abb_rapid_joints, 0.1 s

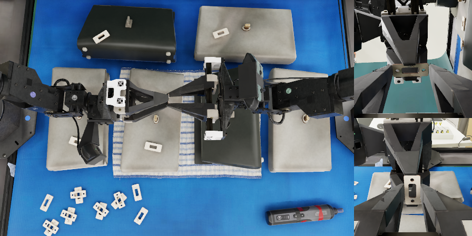R joints 0 6 43 -1 -48 0, 0 27 207, -1 100 -3, 100 1 0, 14. L joints -2 -3 59 -2 -55 92, -6 46 202, 0 -100 -2, 2 2 -100, 36. Camera -159 12 778, 21 1 -98, 1 -100 -1
T_ROB_R: MoveAbsJ [0.3,6.5,43.0,-0.7,-47.7,0.4], vmax, fine, tool0;
T_ROB_R: g_MoveTo 14.3;
T_ROB_L: MoveAbsJ [-1.8,-2.5,58.7,-1.7,-55.1,91.5], vmax, fine, tool0;
T_ROB_L: g_MoveTo 36.2;

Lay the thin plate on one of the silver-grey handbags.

T_ROB_R: MoveAbsJ [0.3,6.6,43.0,-0.7,-48.4,0.5], vmax, fine, tool0;
T_ROB_R: g_MoveTo 5.0;
T_ROB_L: MoveAbsJ [-1.8,-2.5,58.7,-1.4,-55.0,91.3], vmax, fine, tool0;
T_ROB_L: g_MoveTo 52.1;
